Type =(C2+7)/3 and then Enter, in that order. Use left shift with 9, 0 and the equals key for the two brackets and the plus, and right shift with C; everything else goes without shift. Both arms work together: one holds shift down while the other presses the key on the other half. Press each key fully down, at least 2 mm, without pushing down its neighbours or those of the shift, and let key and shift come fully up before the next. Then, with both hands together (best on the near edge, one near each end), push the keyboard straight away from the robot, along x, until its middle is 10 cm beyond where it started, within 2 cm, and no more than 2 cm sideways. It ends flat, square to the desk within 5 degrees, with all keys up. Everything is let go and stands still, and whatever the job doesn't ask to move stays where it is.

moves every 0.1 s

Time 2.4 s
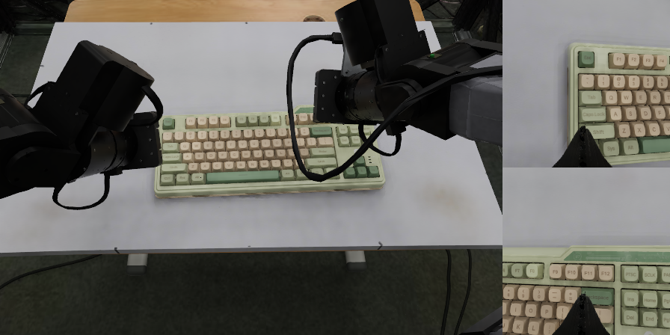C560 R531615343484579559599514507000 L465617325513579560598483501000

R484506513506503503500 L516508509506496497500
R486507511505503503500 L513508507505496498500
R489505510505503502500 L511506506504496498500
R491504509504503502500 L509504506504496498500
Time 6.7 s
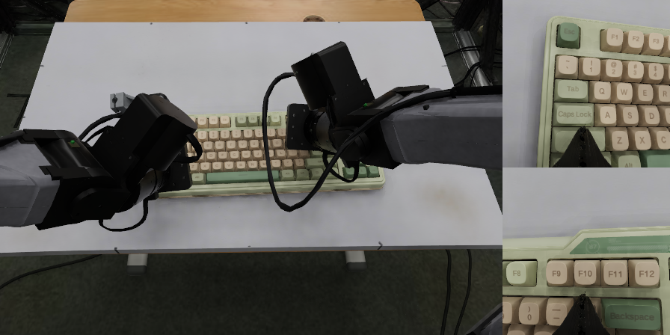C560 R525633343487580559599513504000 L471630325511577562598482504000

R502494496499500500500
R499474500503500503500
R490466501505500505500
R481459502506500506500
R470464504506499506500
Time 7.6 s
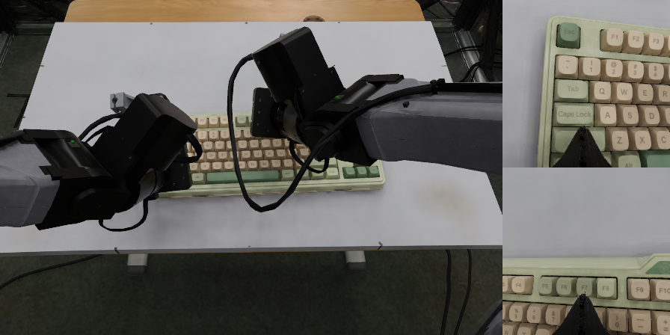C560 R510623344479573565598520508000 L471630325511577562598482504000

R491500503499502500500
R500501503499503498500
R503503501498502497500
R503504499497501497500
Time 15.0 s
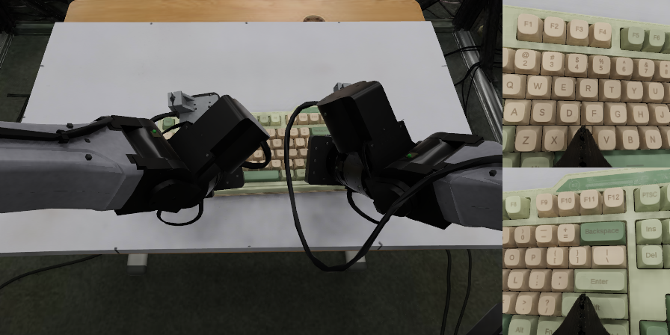C560 R531630328484578561599516505000 L489631326510578561599483504000

L501498501
hold
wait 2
R503504500499500499500
R505509501498500498500 L501499499
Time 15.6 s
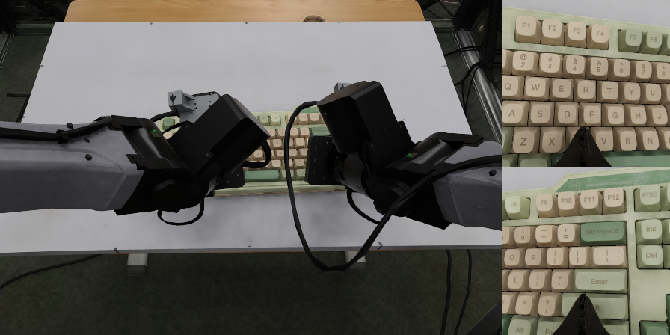C560 R531630328485578560599516505000 L489630326511578561598483504000

R505512500496500497500
R504514498496500497500
R503514496495499497500
R503514495495499497500
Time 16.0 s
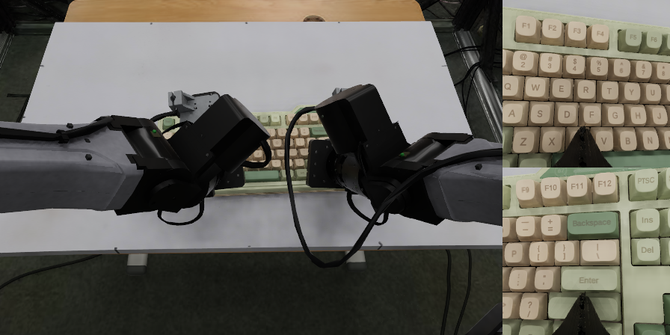C560 R532634328487580558599513504000 L489630326511578561598483504000

R504512494495499497500
R505512492494499496500
R505512491494499496500 L500504498499500501500
R506512491494499496500 L499509498498500503500
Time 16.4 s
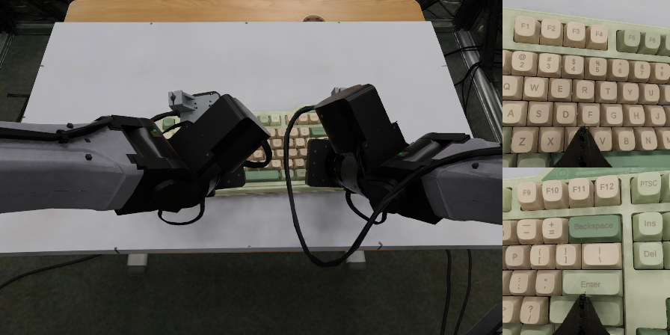C560 R532634329487580559599513504000 L489630326511578562598482504000

R506512491494499496500 L497514497498500504500
R506512491494499496500 L496518497497500505500
R506512491494500496500 L493523495496500507500
R506512491494500496500 L491525495495500507500
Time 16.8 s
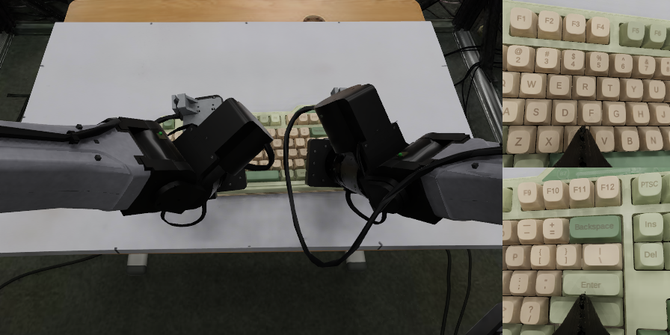C560 R532634329487580559599513505000 L489633325510579560599484505000

R506512491494500496500 L491521495496500507500
R506512491494500496500 L491517495496500506500
R506512491494500496500 L495500497499500502500
R506511490494500496500 L498485500501500499500
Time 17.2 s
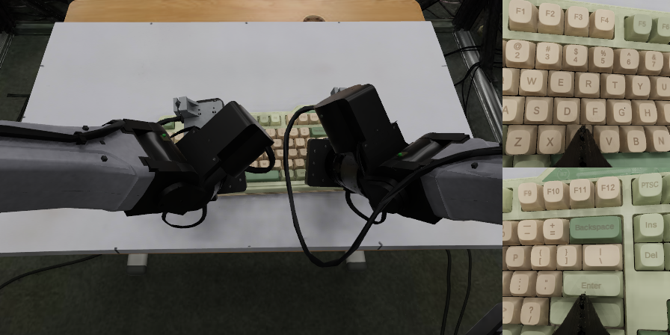C560 R532634329487580559599513505000 L489634325509580560599485505000

R506512490494500496500 L500473502503500496500
R502493495499500500500 L496463509505500495500
R499474499504500504500 L491458516505500495500
R494464507505500505500 L485471522504500497500
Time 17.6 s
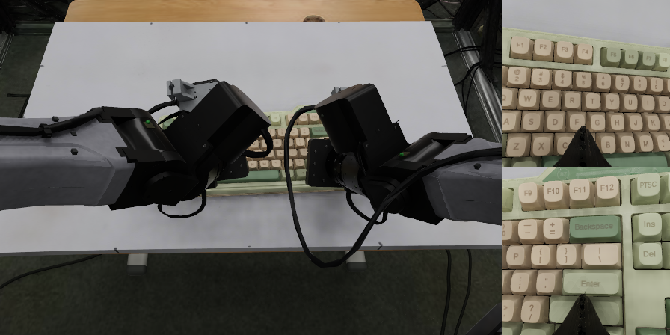C560 R532633329486579559599514505000 L490624328514575564597478504000

R489456516507500506500 L479486526502501499500
R482463529507500505500 L478497525501502501500
R478470538507500505500 L483499525502503500500
R478482539505500504500 L486499524503504499500
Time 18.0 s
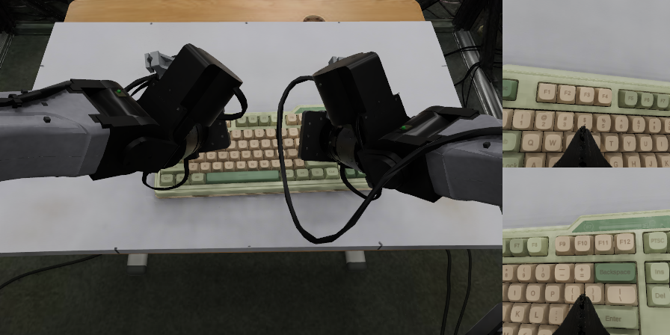C560 R527625336484576563598517505000 L484621337513574566597477506000

R479487537505499504500 L488500522503504499500
R481483533506499505500 L490502518502504499500
R486485523505499504500 L492511507499504501500
R491489513503499502500 L493517499497504503500
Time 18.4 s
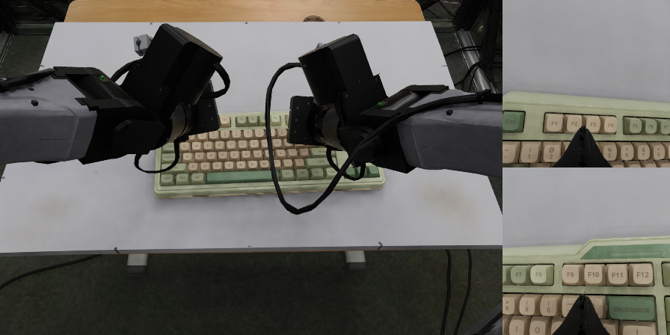C560 R525627342484576563598517505000 L481620343515572568597475505000

R495494507 L493522494495503504500
R496496505501499500500 L492525492494503505500
R497497504500499500500 L490527491493502506500
R498499503 L489530491493502506500
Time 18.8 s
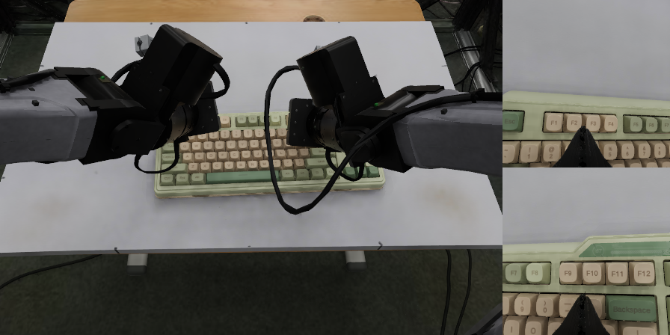C560 R525628342484577561599516505000 L481620342515572568597476504000

R498500502499500500500 L489531490492502507500
R499500501499500499500 L488532489492502507500
R500501500 L488530489492502507500
L488527489492502506500
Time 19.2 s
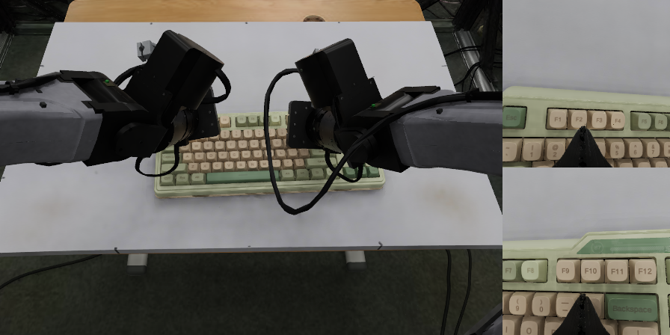C560 R525629342485578561599515505000 L481622342514573567597478505000

R500498501 L489525490493502506500
R499498501 L489525490493502506500
R499498501 L488525490493502506500
R499498501 L489525490493502506500
R499497501 L490521492494502505500
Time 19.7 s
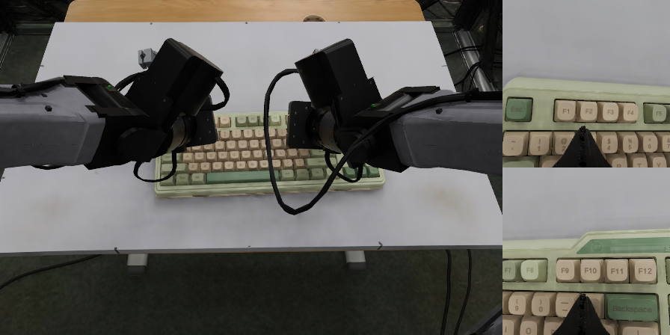C560 R525630342485578560599515505000 L480626340513576564598480504000

R499497501 L493512495496501503500
R500497501 L497504498
R499497501
R499497501
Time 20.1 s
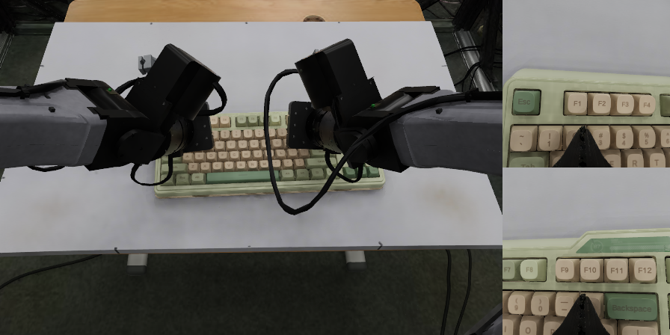C560 R525630342485578560599515505000 L478629339511578561598483504000

R499497501
R499497502
R499497502
R499497502
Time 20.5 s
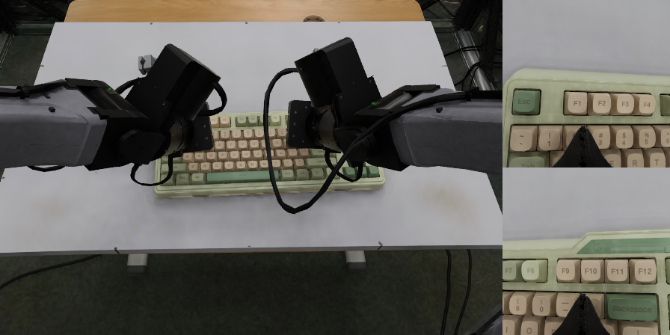C560 R525629342485578560599515505000 L478629339511578561598483504000

hold
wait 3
L498504501499500501500
L496509501498500502500
L496514500497500503500
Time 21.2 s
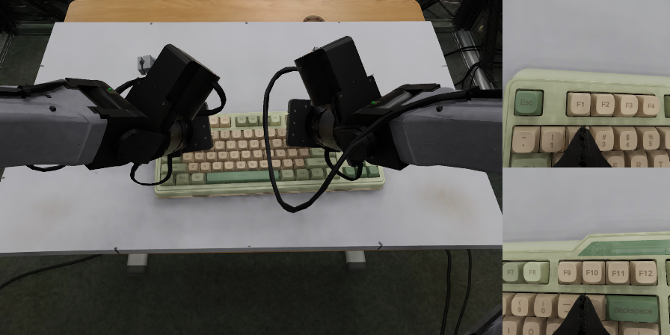C560 R525629342485578560599515505000 L477630340510579561599484504000

L497517499497500503500
L498517497496501503500
L498517496496501503500
L498514497497501503500
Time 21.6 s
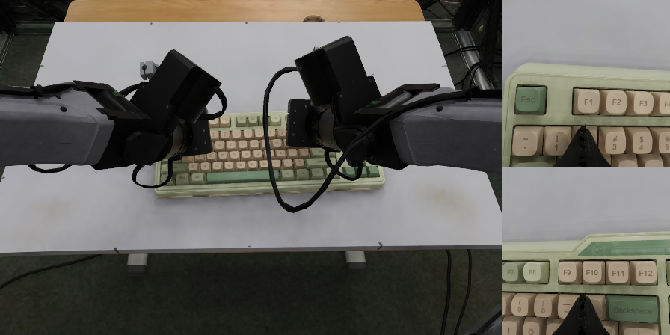C560 R525629342485578560599515505000 L477633339508580559599486505000

L497514496497501503500
L500493499501501500500
L503472502505501496500
L502465494507500494500
L500458486508500492500
L498465473509500491500
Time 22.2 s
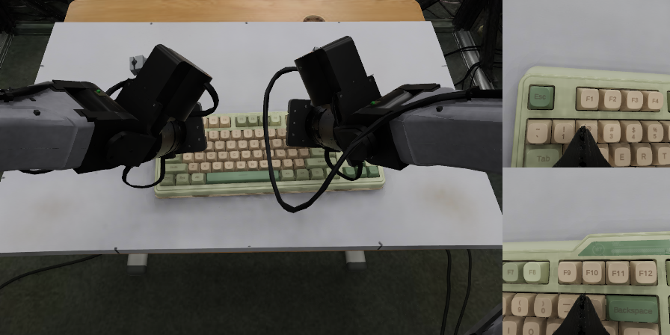C560 R525629342485578560599515505000 L475627337511578562598482504000

L497477468508500492500
L499487468507500493500
L503486485508498493500
L503488497507497494500
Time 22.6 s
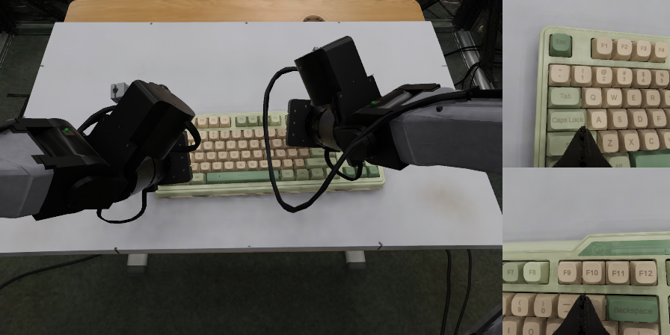C560 R525629342485578560599515505000 L472628326514578561598481502000

L503490503506497496500
L502494502504498498500
L501495501504498498500
L501497501503498499500
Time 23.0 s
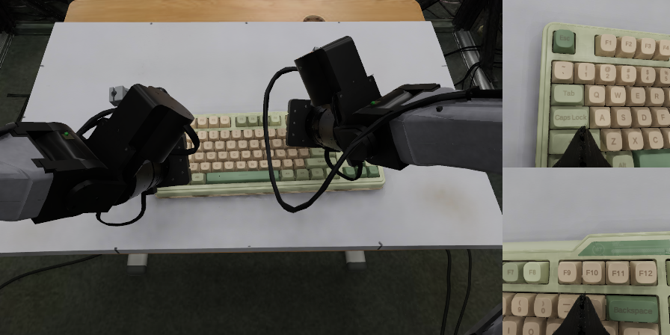C560 R525629342485578560599515505000 L472629325513578561598482503000

L500499500503498500500
L501499501502498500500
L500502500
L499503499501498501500
L500502499
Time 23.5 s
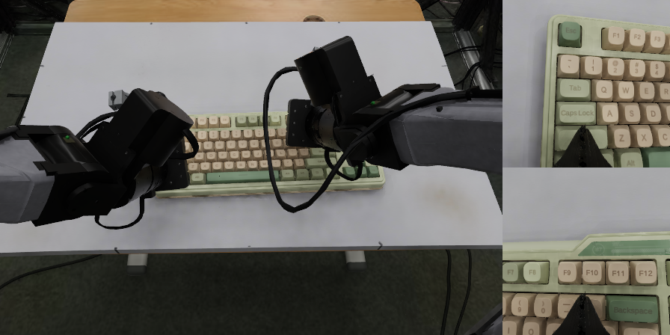C560 R525629342485578560599515505000 L471630325512579560598483503000

hold
L501499501
L501498501
L501498501
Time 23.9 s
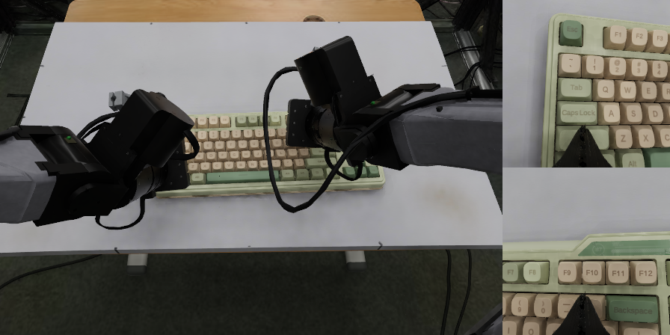C560 R525629342485578560599515505000 L471630325511579561598483504000

L502498501
L501499501
hold
L501499501
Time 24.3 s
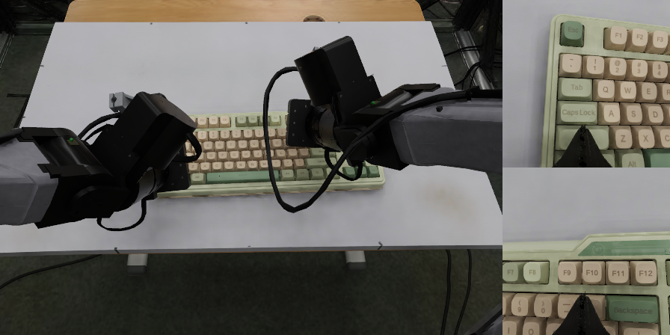C560 R525629342485578560599515505000 L471630325510578561599484505000

L501499501
L502499501
L502499501
hold
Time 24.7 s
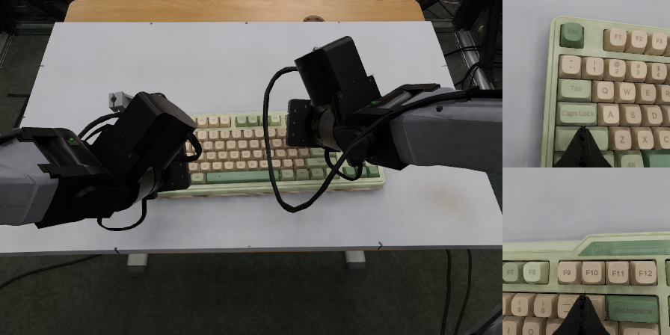C560 R525629342485578561599515505000 L471630325510578562598483505000

hold
hold
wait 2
R501500500 L500505499499500501500
R502500501 L499509498498500502500
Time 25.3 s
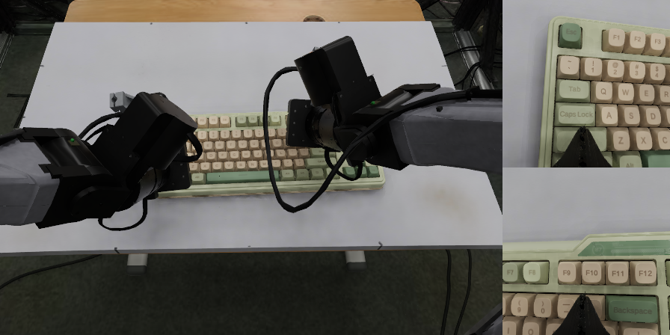C560 R525629342485578561599515505000 L471630325510578562598483505000

R502500501 L498513497497500503500
L498513497497500503500
L496514496496500504500
L495515495496500504500
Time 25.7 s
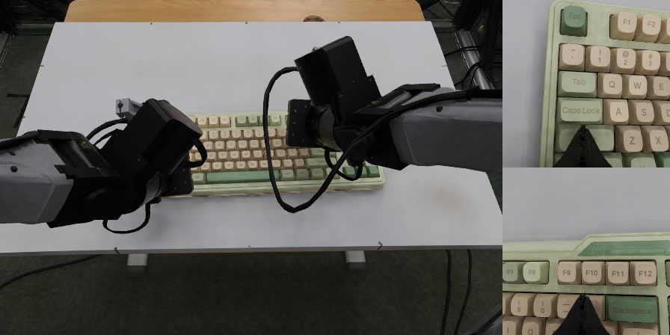C560 R525629342485578561599515506000 L471634325508579560599486505000

L495512495496500504500
L494512493495500504500
R501505499498500500500 L493512491494501504500
R500510498497500499500 L493512491494501504500
R501514497496500498500 L493512491494501504500
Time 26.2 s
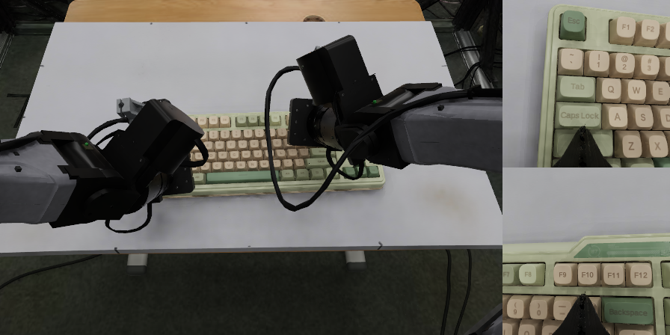C560 R525629343485578561599515505000 L471634325508579561599486505000

R501519496495499497500 L493512491494501504500
R502522495494499497500 L493512491494501504500
R502522494493500497500 L493512491494501504500
R502517494494500497500 L493512491494501504500
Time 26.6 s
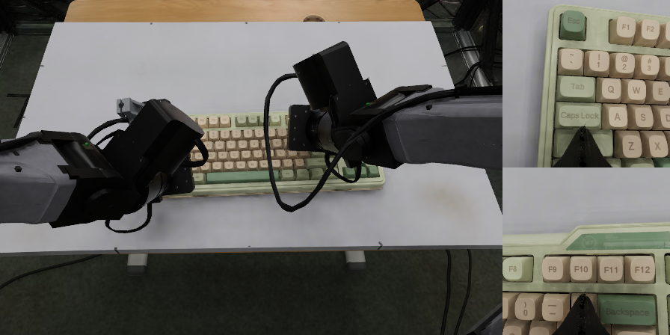C560 R526633342487580558599513505000 L471634325508579561599486505000

R502514494495500498500 L494512491494501504500
R500500496498500500500 L494511492494501503500
R498485499502500502500 L494511492494501503500
R497474501504500504500 L494511492494501504500
R490468501505500505500 L498497494498501500500
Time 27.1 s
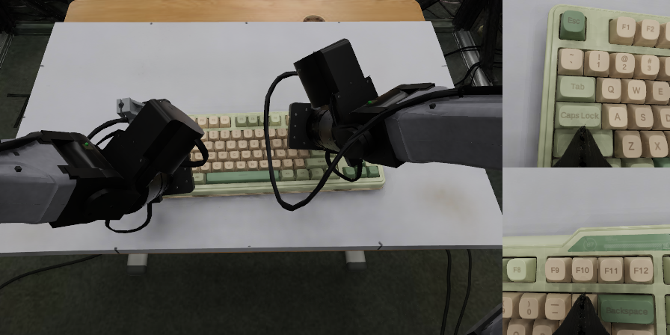C560 R526631342487580559599513505000 L471634325508579561599486505000

R482466502506500506500 L501482497501501496500
R480472502504500505500 L502474500503501494500
R470482499503500504500 L504469501504501493500
R461488498502501504500 L506467504506501492500
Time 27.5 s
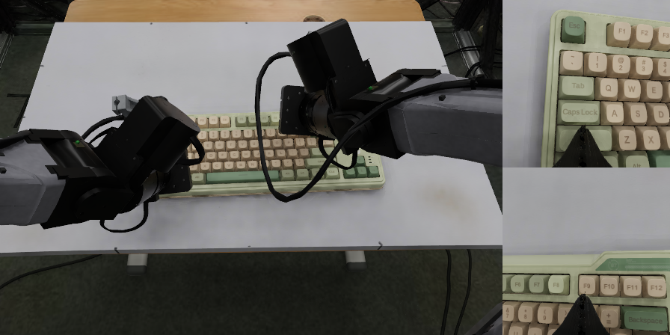C560 R520622344483576563598517507000 L471631325509578562599485505000

R454493498502501505500 L508468506506501493500
R453501498501502504500 L509472508506500492500
R458506498500503503500 L510475510507500492500
R462504499500504503500 L512475511507500491500
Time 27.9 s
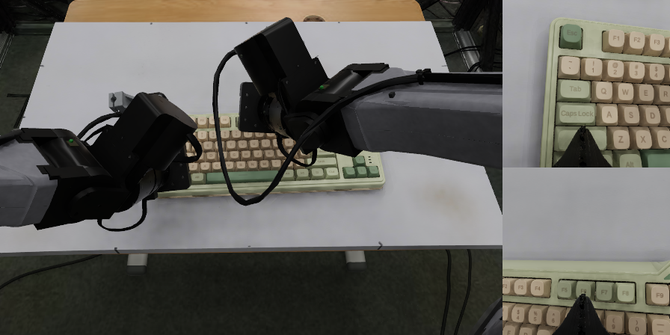C560 R505621345479574564598520509000 L471629325510577562598483505000

R469501500501504503500 L513475512508500491500
R485508498499504500500 L510481509506500493500
R497516494496503498500 L507486507504500495500
R503520493495503496500 L505490504503500496500
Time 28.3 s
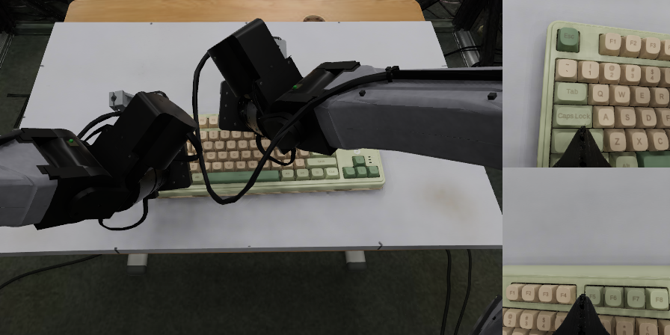C560 R500621345479573565597521508000 L471629325511577563598482504000

R503521492495502496500 L503493503502500497500
R503520492495502496500 L502495502501500498500
R503520492495502496500 L501497501
R504520491495502495500 L500499500500500499500
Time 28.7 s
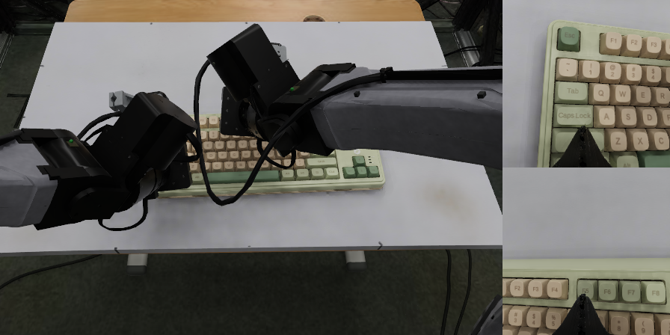C560 R501624344481575563598519507000 L471629325511577563598483504000

R504520491495501495500 L499502499499500500500
R504519491496501496500 L500501500
R503516492496501497500
R502515493497501497500 L501497501
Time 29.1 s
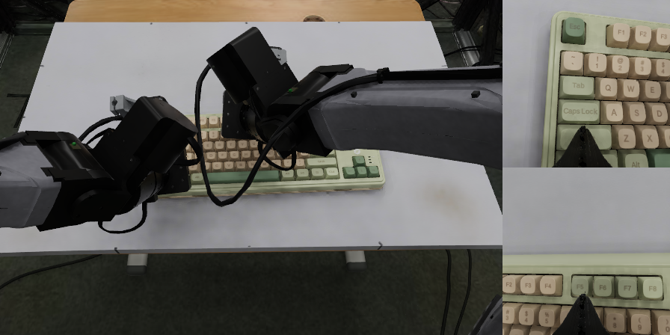C560 R501625344482577562598518506000 L470631324510578562599484505000

R502515493497501497500 L502496501
R502515493497501497500 L502495502
R502515493497501497500 L502495502
R502514493497501497500 L502496501
R502513493497501497500 L502496501
